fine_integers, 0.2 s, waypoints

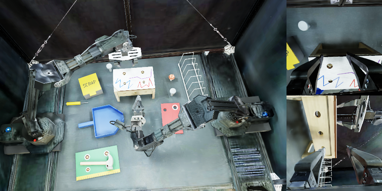R 91 -18 129, 100 -3 2, -2 1 100, 50. L 280 30 151, 16 1 -99, 3 -100 0, 54. Camera -287 -20 983, 42 -2 -91, -9 -100 -2
9083,-1789,12871,12041,11806,11928,4976,28005,3039,15067,-31262,-473,-2593,5446

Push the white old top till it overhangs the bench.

9080,-1780,12879,12022,11812,11916,5043,28483,3768,14893,-31254,-714,-2689,5540
